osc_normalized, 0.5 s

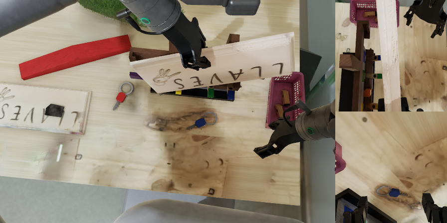R 299 -150 139, -1 29 -96, -89 43 14, 69. L 384 27 326, 0 -53 -85, -99 -14 9, 17. Camera 130 53 841, 27 5 -96, 17 -99 0

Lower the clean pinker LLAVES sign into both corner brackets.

[0.093, 0.055, 0.255, 0.224, 0.067, 0.039, -0.82, -0.041, -0.013, -0.048, -0.540, 0.070, 0.147, 1.00]
